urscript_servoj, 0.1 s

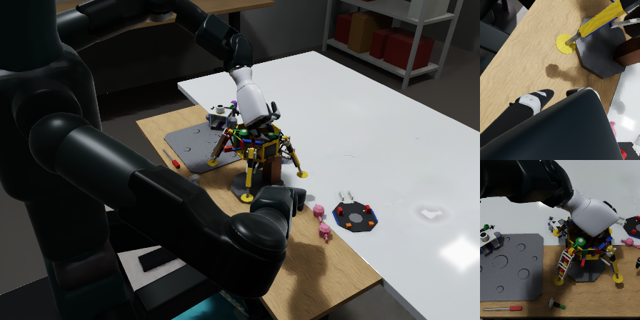R joints -49 -66 71 -10 -22 -2 8, 402 -212 76, 3 56 -83, 86 41 31, 16, tips -31 63 213, -23 97 206, -28 67 143, -46 80 131, -69 90 130. L joints -108 15 -130 31 69 -5 54, 497 -77 186, 39 -32 -87, -72 -69 -7, 27, tips 7 69 218, 1 117 214, 16 74 153, 34 84 140, 58 94 142. Camera -34 -789 747, 42 69 -58, 85 -52 -1
servoj([-0.8525, -1.1553, 1.2445, -0.1760, -0.3804, -0.0344, 0.1415]) # right
rq_move(212) # right
set_thumb([-0.031, 0.063, 0.213]) # right
set_index([-0.023, 0.097, 0.206]) # right
set_middle([-0.028, 0.067, 0.143]) # right
set_ring([-0.046, 0.080, 0.131]) # right
set_little([-0.069, 0.090, 0.130]) # right
servoj([-1.8812, 0.2615, -2.2658, 0.5377, 1.2094, -0.0907, 0.9418]) # left
rq_move(182) # left
set_thumb([0.007, 0.069, 0.218]) # left
set_index([0.001, 0.117, 0.214]) # left
set_middle([0.016, 0.074, 0.153]) # left
set_ring([0.034, 0.084, 0.140]) # left
set_little([0.058, 0.094, 0.142]) # left

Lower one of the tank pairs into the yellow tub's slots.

servoj([-0.9372, -1.0884, 1.2526, -0.0847, -0.3641, -0.0157, 0.2518]) # right
rq_move(106) # right
set_thumb([-0.028, 0.049, 0.215]) # right
set_index([-0.021, 0.106, 0.209]) # right
servoj([-1.8804, 0.2612, -2.2652, 0.5386, 1.2100, -0.0918, 0.9428]) # left
rq_move(136) # left
set_thumb([0.006, 0.065, 0.219]) # left
set_index([0.001, 0.120, 0.214]) # left
